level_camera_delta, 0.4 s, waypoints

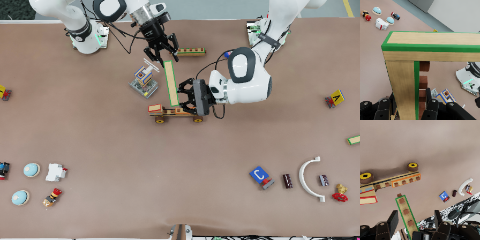R -54 739 527, 46 73 -51, 87 -49 9, 60. L -34 772 381, -87 47 14, -15 -52 84, 44. Camera 1038, -2 94 35, 100 2 0

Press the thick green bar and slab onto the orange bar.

R501509501500498502499 L502502502500501497459
